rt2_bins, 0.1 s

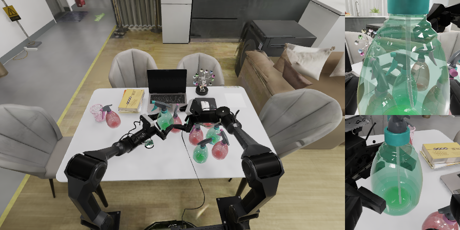R 390 -58 262, 35 84 -42, 93 -35 9, 89. L 405 13 222, 62 -78 -2, -78 -62 -1, 82. Camera -115 0 864, 66 -3 -75, -5 -100 0

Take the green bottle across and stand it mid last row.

0 128 128 128 128 129 127 0 128 128 128 128 129 128 70
